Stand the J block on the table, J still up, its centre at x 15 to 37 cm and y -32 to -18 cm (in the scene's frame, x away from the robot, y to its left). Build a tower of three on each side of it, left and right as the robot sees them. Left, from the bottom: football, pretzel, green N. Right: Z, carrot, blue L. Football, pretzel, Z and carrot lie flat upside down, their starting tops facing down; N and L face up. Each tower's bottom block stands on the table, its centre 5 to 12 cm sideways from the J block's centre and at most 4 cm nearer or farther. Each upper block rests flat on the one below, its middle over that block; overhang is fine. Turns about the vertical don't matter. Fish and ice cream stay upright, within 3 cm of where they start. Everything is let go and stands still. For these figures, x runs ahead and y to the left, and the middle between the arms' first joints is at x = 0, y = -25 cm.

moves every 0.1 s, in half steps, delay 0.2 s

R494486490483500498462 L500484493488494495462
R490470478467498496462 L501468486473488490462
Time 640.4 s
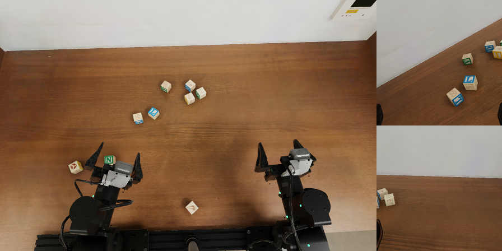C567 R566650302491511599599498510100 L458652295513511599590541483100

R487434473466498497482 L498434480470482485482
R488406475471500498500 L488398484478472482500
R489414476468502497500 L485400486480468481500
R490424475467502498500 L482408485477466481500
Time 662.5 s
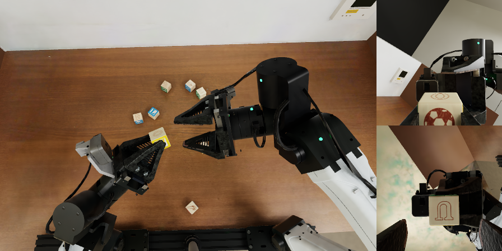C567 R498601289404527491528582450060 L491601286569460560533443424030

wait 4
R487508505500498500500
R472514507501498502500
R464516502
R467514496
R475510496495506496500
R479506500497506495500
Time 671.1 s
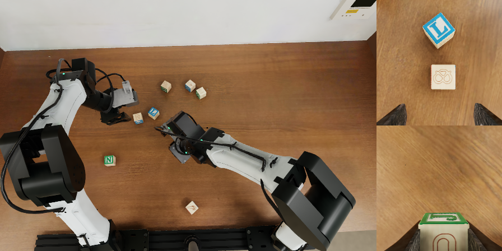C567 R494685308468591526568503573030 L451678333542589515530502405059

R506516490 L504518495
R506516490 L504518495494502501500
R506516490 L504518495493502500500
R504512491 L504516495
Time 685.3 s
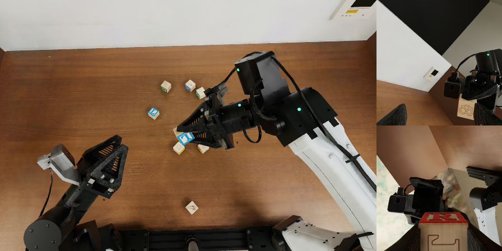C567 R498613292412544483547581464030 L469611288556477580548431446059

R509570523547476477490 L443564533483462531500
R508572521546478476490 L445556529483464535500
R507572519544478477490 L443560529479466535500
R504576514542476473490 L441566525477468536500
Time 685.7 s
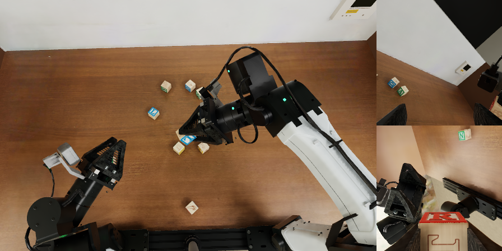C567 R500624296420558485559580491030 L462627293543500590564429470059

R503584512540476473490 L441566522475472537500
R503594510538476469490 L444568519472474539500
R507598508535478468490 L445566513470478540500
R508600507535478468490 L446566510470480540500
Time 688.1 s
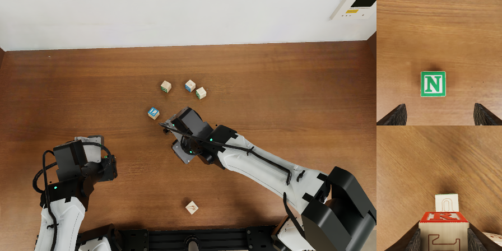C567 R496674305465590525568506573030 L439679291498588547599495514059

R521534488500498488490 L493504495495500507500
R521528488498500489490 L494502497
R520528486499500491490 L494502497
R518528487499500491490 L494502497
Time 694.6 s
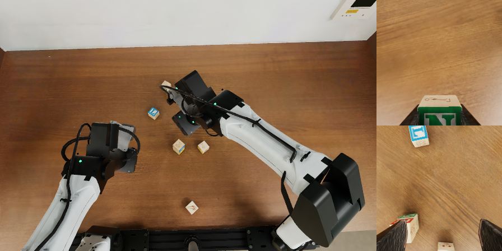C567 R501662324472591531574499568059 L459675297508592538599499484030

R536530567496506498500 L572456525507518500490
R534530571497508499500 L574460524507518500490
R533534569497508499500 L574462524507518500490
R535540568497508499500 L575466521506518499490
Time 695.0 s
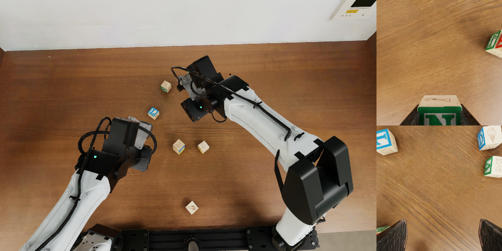C567 R508665337475591532577499563059 L471671298512592538596499472030

R532542567497508499500 L576468523506520499490
R527542563497506499500 L572470521506518499490
R519532545 L554472522508512498490
R512534532500504500500 L544478521508510498490
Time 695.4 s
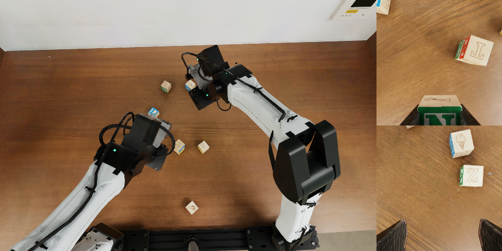C567 R514671350477592533582499558059 L484670299517592535591498459030

R507534528 L540484521511510498490
R508538526498504501500 L540488521509512499490
R512540521496504500500 L534486519508510498490
R511534519 L529486518506508499490
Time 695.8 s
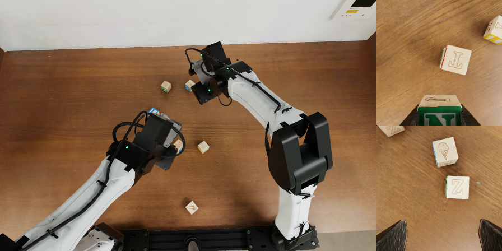C567 R515675355478591534583499556059 L489671300519592535589498455030

R507526517497504499500 L529482518508508498490
R505524516 L531482517508510498490
R506524515 L529480518510510497490
R508528514497504499500 L529482518510510497490
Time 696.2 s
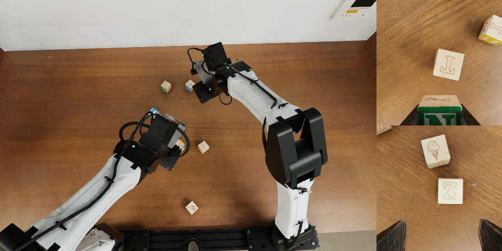C567 R516678357478592534583499555059 L491673300520592534588498453030

R510526513 L528482516508510498490
R508522509 L523482512506508499490
R504516507 L519480512506506499490
R503514505 L517476513508506498490
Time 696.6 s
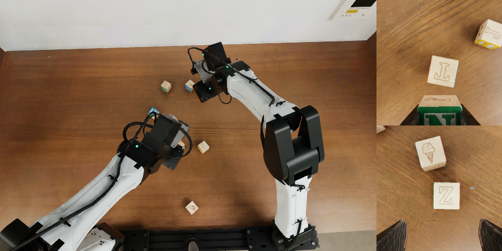C567 R517679359479592534584500555059 L493674301521592534587499451030

R505514504 L517476513508506498490
R504516502 L517476513508506498490
R504516502 L515478514508504498490
R504514502 L509484511
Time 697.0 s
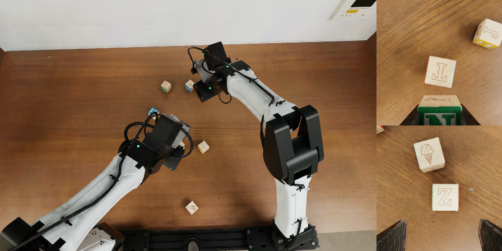C567 R517680359479592534584499554059 L494673301521591535586499450030

R503508501 L503492505
L501496502
hold
hold
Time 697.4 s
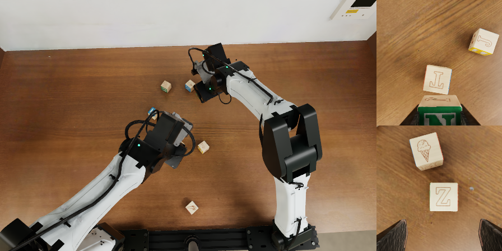C567 R517681359479592533584500554059 L495671302522591536586499448030

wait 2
R493512504 L509504523
R486526508 L515512542500498500490
R487526505 L512516537
R487536505 L500526516495498503490
R487534510 L497524506
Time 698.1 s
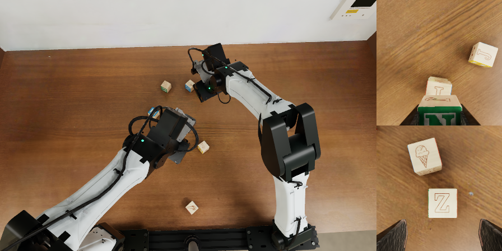C567 R517683361479592534584500554059 L497671306523590538586500448030

R486536512 L497524506
R489534509 L495526503
R490522503 L493522500
R489516504 L489524497
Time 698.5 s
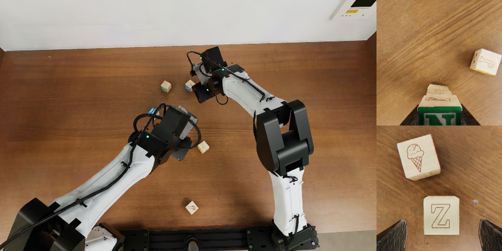C567 R516690363479592533585500553059 L499673309523589538586500448030

R489512504 L490526494495498503490
R487516505 L487528494495498503490
R488520503 L485530490493498504490
R488520503 L484534488491498505490
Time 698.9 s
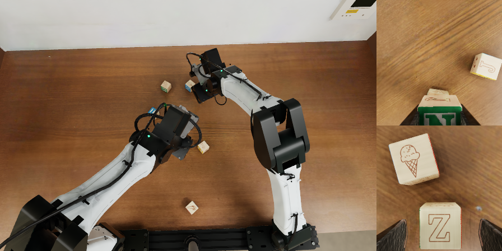C567 R515692364479592533585500553059 L500673310524589539586500448030

R488518503 L483538487491498505490
R488512500 L483536487491498505490
R490506499 L481534483491498505490
R489504497 L480534481490498506490
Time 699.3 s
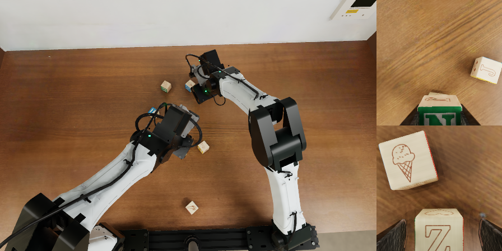C567 R515695365479592533585500553059 L500674311524588540586500448030

R489502497 L480534481490498506490
R489502497 L480534481490498506490
R489502497 L481530483491498505490
R491504496 L487520489494498501490
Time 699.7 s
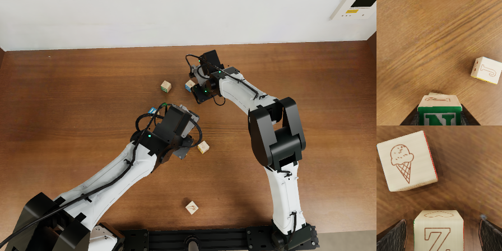C567 R515695365479592533585500553059 L499675310523589539586500448030

R494504497 L494508494
hold
hold
hold
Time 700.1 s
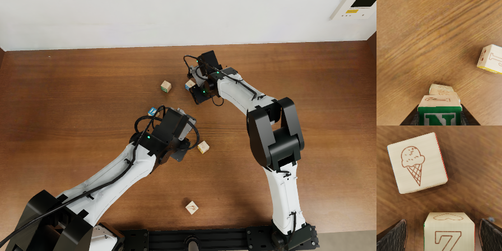C567 R513695364479592533584500554059 L497678308522590537586500449030

hold
R501498502502500499460 L502500499500502500531
R501498502502500499460 L500500500500500500531
R502500499500500500482 L500500500500500500518
R502500499500500500490
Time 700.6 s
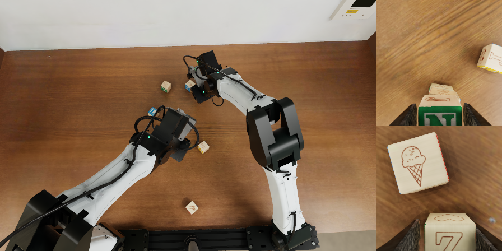C567 R513695365479592533584500554031 L497678308522591537586500449059

R502500499500500500490
R502500499500500500490
R497466506 L502470499
R493432516 L500440500
R495404503508498514490 L505394509
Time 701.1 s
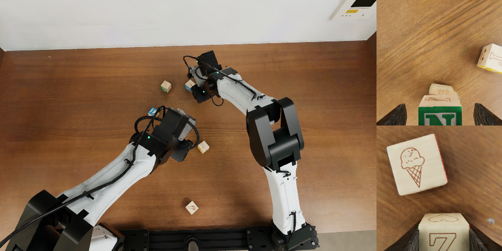C567 R514695364479592533584500554031 L497678308521591536586500449059

R499396487517498529490 L519346528516500491500
R514396448515498538490 L522346531510494478500
R517380433514496545490 L522370522497488467500
R521374428514496548490 L519394510486482460500
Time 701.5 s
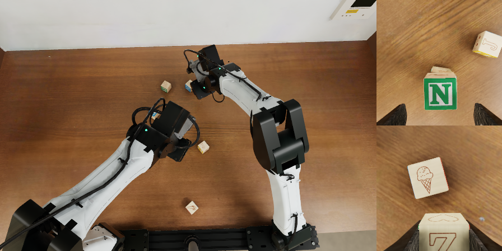C567 R512685363472588537584504555031 L496665306519593531586499449059

R519384422512496549490 L523402500479480456500
R517398414512494549490 L529404495477480453500
R517406409510492550490 L533404493476478451500
R518408407509492548490 L534406492475478452500
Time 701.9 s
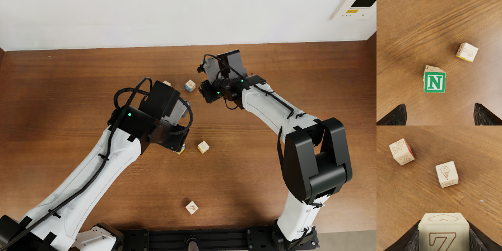C567 R515669355455577546582515556031 L496654306529593523589483458059

R516408408509492548490 L535408489473480453500
R515408406509492548490 L535410489472480452500
R516410403509492548490 L534412487470480453500
R517414402507490549490 L533410485470480453500
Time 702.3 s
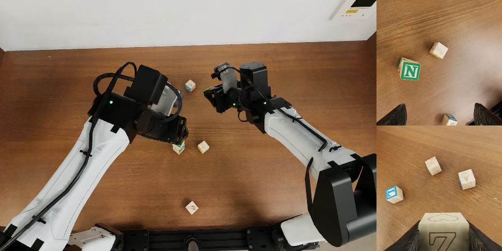C567 R518655343439560552576528559031 L498643304545588514588460473059

R517418402507490549490 L535408484470480453500
R516424400506490547490 L534408483470480453500
R515428399505490545490 L533408481469480454500
R515430401505490545490 L534408478469480454500
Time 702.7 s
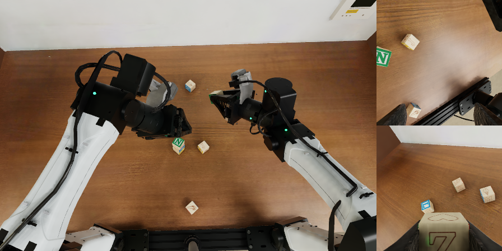C567 R521640331426537556567538564031 L501632301561579507580440491059

R517432402504490546490 L533406477469480454500
R517438402501490546490 L532402472469478454500
R516442403500490544490 L531394470470478453500
R515444406499490542490 L531390466472478452500
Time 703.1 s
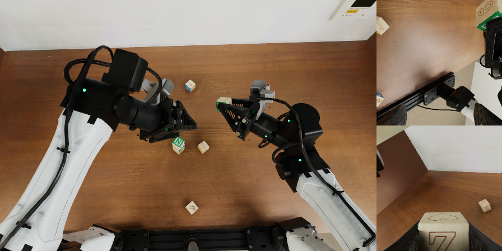C567 R524624316418508556553546571031 L505624299575566501565425514059

R515446410499492542490 L531394461468480452500
R513452419497492539490 L531414457463482457500
R509464432495494535490 L530436455460486463500
R507474448494496529490 L526450457461490472500
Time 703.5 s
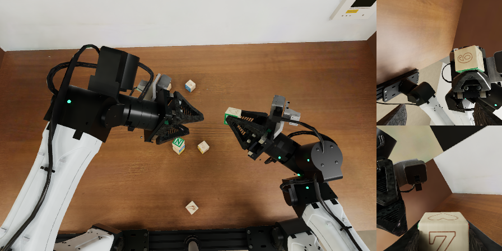C567 R526612303416487553541549577031 L509611298587549506547415525059

R504488467493498520490 L523462459467496480500
R501492478494500517490 L523468464473498481500
R496494481496502516490 L522474466478498482500
R496494481497502515490 L521476465479498484500
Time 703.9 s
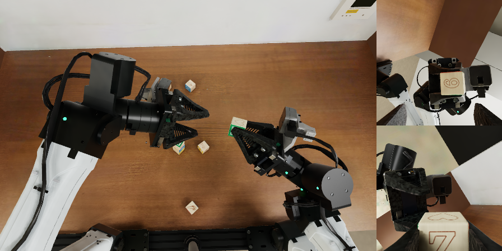C567 R526605295417475549531553579031 L512605296592538507532414540059

R501494486501504513490 L517476465481498488500
R501496490500506512490 L516478468484500488500
R502502492499506510490 L515480470487500489500
R501500490499506510490 L514482471487500489500
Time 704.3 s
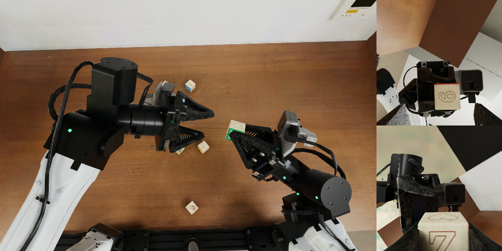C567 R524602292418469547525554580031 L514603295594532508525415546059

R502500492501506509490 L514482471488500491500
R503502494500504507490 L510482473489500493500
R505508497499506505490 L508484477493502495500
R506512499 L504488479495502496500
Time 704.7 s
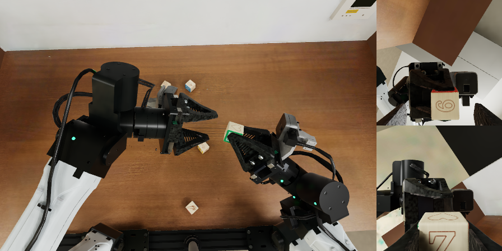C567 R523599290419464547523555581031 L516602294596528508521416550059

R506514499 L505488481
R508514498 L504488479
R505514497 L504486479
R503508498 L503488485
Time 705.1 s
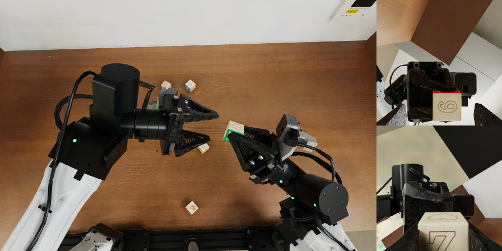C567 R523599290421463549523555580031 L517602293596528508519418553059

R502506499 L502492492
L501498497
hold
hold
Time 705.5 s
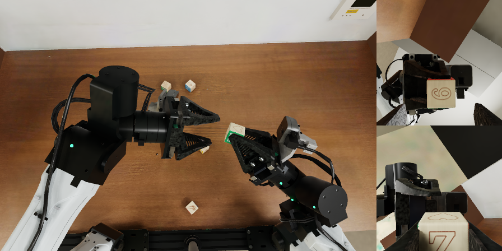C567 R524601290421463550524556579031 L517601291596527507519417552059

hold
hold
L513506506500502500500
L528514512501504502500
L538516510
